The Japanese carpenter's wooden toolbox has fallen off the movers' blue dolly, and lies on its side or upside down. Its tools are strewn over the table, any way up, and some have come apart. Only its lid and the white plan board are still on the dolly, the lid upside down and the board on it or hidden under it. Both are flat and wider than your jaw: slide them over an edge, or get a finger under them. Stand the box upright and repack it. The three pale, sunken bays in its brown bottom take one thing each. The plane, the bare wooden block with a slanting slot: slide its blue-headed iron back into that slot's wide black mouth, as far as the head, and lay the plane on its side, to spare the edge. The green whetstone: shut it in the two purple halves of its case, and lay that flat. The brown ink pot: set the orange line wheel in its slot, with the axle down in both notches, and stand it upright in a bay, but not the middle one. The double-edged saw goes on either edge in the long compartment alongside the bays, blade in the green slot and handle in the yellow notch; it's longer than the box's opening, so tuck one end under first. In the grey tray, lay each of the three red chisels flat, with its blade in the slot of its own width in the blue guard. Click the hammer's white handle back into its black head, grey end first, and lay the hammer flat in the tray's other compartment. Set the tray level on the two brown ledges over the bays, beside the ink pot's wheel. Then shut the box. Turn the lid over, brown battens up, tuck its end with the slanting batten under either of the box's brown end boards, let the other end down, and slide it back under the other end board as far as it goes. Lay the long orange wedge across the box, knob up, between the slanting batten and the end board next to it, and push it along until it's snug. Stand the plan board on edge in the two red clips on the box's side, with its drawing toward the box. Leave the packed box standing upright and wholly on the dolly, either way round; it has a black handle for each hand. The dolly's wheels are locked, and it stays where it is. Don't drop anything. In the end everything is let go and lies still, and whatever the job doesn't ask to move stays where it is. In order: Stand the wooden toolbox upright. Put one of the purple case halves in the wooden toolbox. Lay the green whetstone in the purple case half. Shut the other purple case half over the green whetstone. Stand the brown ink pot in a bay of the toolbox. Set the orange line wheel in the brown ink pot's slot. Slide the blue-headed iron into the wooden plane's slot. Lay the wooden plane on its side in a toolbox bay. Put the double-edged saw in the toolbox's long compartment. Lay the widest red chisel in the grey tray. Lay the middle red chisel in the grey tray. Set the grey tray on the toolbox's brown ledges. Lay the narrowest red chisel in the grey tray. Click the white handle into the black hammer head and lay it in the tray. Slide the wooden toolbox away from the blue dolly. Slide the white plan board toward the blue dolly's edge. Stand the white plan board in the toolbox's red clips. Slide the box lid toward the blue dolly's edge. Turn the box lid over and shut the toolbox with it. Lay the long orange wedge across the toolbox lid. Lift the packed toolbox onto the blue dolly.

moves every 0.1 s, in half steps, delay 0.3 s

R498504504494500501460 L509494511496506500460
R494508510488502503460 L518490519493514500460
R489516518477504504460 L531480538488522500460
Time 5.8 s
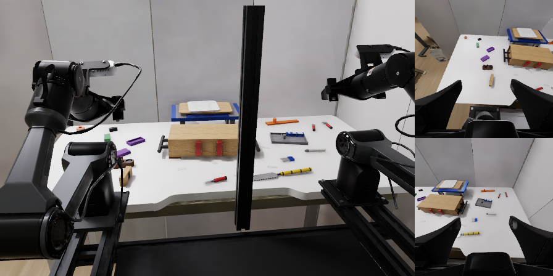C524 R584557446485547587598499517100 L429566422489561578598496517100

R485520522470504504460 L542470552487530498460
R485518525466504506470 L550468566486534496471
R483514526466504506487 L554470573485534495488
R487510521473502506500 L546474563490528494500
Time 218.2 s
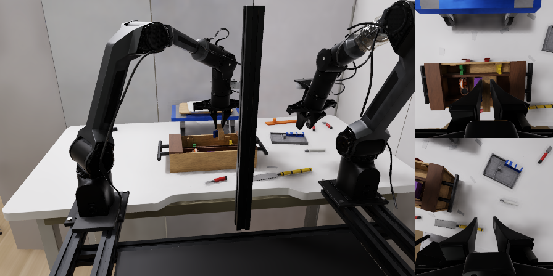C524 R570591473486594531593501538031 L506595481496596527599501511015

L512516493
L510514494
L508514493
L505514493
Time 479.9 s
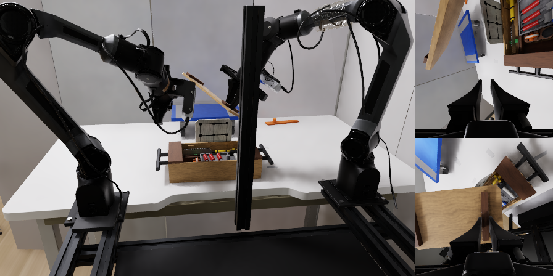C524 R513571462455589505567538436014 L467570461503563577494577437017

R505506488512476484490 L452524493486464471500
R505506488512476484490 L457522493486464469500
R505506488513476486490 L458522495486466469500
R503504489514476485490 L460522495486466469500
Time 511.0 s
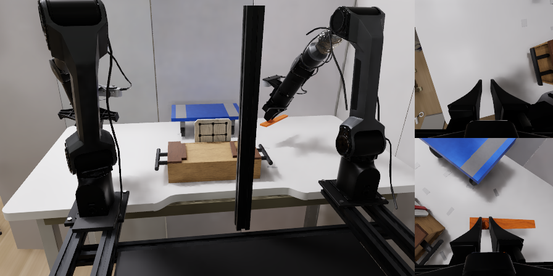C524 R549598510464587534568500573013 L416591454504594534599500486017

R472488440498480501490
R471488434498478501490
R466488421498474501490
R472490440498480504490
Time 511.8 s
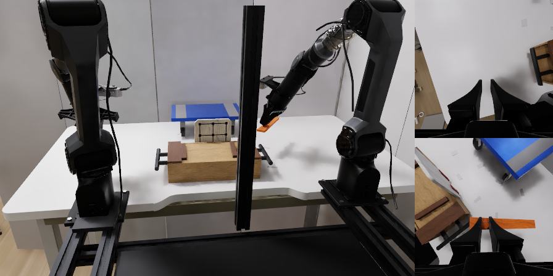C524 R541594488457587524549501587013 L416591454504594534599500486017

R476494438498480501490
R473496430498476501490
R468496417498472501490
R477496440498478501490
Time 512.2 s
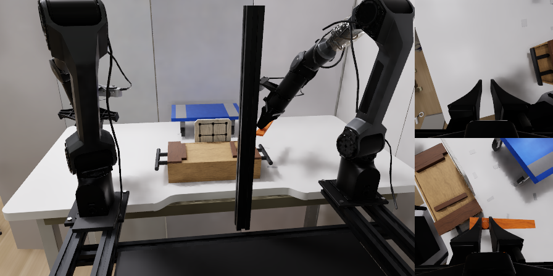C524 R537593477454587519539501592013 L416591454504594534599500486017

R477494437498480501490
R473494430500476500490
R469494419500474500490
R479496440497482499490
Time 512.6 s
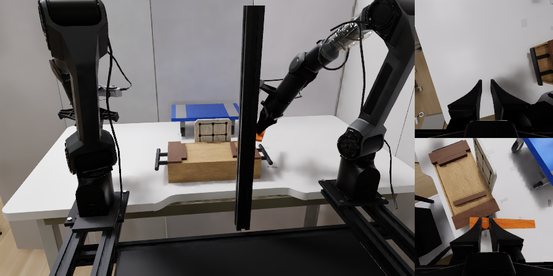C524 R533592466452587513527501596013 L416591454504594534599500486017

R480496442497482499490
R475494433500478500490
R471494418500474500490
R479496440500482500490
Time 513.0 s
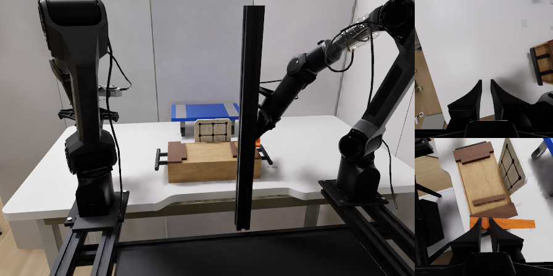C524 R528592455450586506515501599013 L416591454504594534599500486017

R481498447500484500490
R477498449500484500490
R476496447500482500490
R480496454501486502490
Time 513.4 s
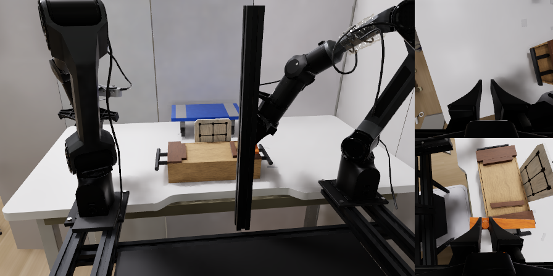C524 R525591443450587499502502600013 L416591454504594534599500486017

R486498471501492502490
R492508486
R494516494501498502490
R494520497
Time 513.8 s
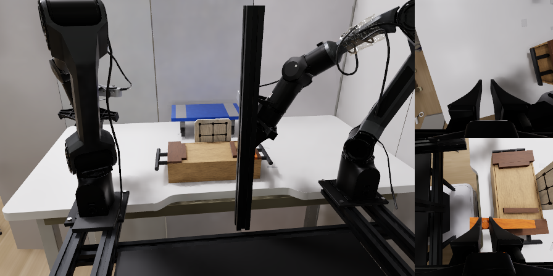C524 R522591434451587494493502600013 L416591454504594534599500486017

R494520497
R494520497500498500490
R494520497
R493520495
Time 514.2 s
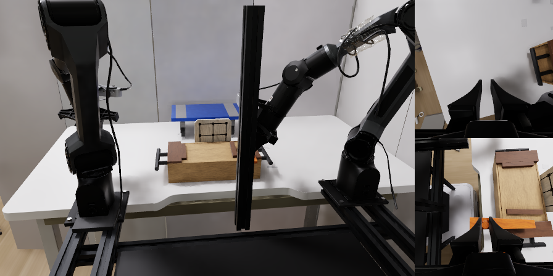C524 R522593433450586495491501600013 L416591454504594534599500486017

R494518497
R494512497
R495506499
R496504498
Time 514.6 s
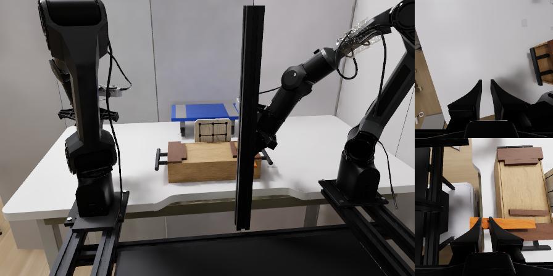C524 R521596432450586495491501600013 L416591454504594534599500486017

R497502499
R497502499
R497502499
R497502499
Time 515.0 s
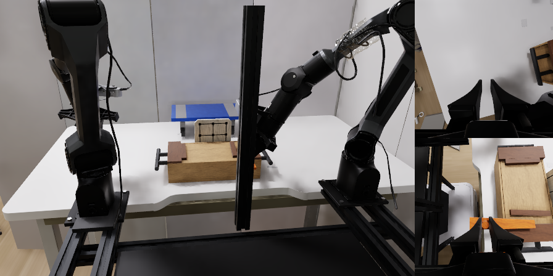C524 R521597432450586495491500600013 L416591454504594534599500486017

hold
hold
hold
hold
hold
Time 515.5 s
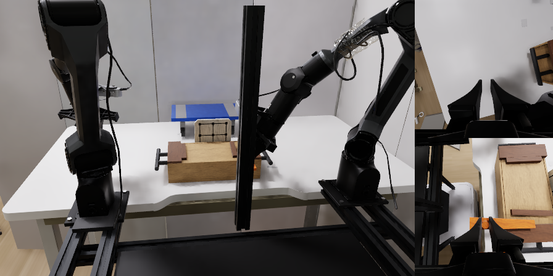C524 R521598432450587494491501600013 L416591454504594534599500486017

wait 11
R495502499
R490504499500498500490
R492508498
R495512499
R497514499
R502516499
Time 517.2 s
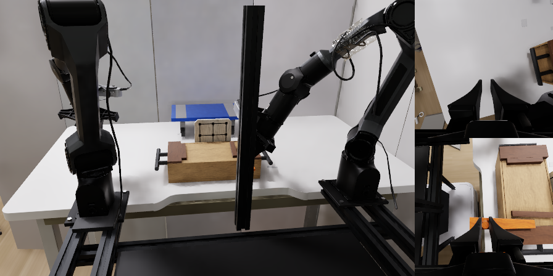C524 R520598432450587494490501599013 L416591454504594534599500486017

R505514497
R509512495
R510510494
R510510494
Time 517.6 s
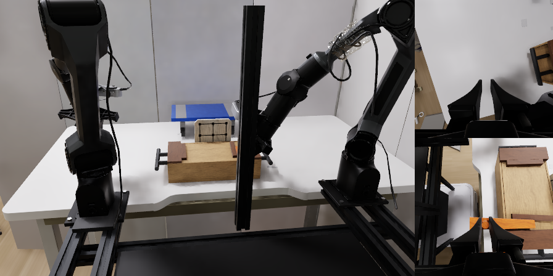C524 R518599432449586494490500599013 L416591454504594534599500486017

R511510496
R511510496
R509508495
R509508495
R510492497
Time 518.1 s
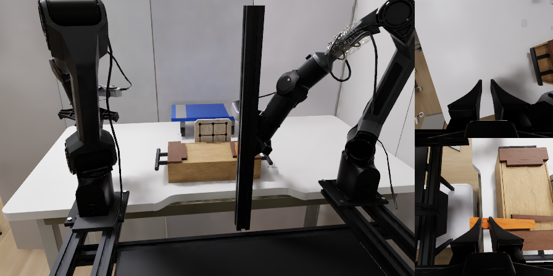C524 R518599432449586495489500599013 L416591454504594534599500486017

R511478498
R508480498
R504482500
R497486502
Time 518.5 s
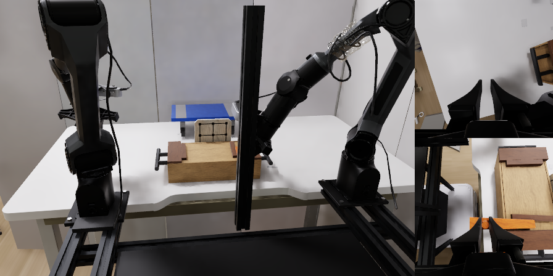C524 R519599432449586495490500600013 L416591454504594534599500486017

R493484504
R493486504
R492486507
R494488506
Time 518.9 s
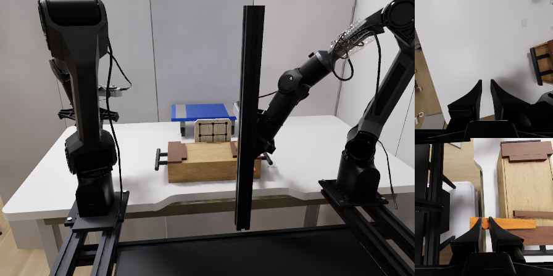C524 R520599431452587493490502599013 L416591454504594534599500486017

R497492502
hold
hold
hold
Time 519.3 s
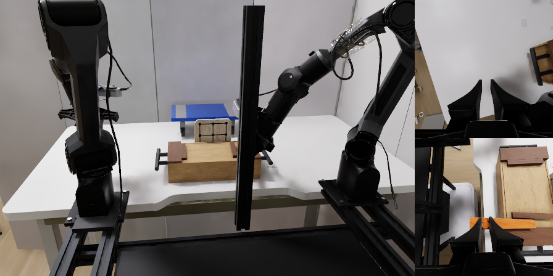C524 R519597431450587493489502599013 L416591454504594534599500486017

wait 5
R501506502
R501512502
R503516501
R502520499
R504524500
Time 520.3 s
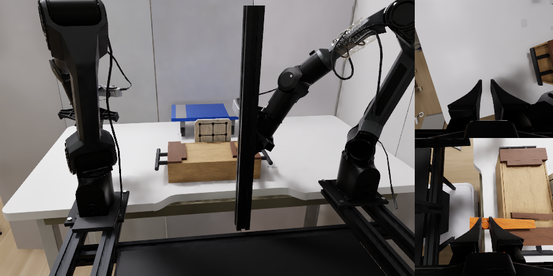C524 R519597431450586494489501599013 L416591454504594534599500486017

R506528499
R508524498
R508518498
R506516499
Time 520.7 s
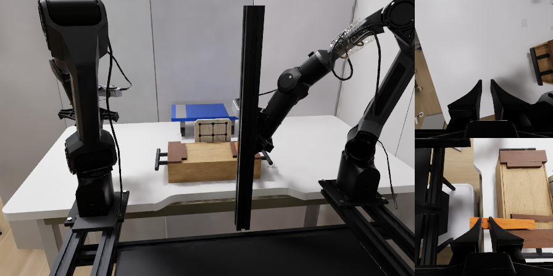C524 R519598432449586494488500599013 L416591454504594534599500486017

R506514499
R506514499
R508514498
R506512499
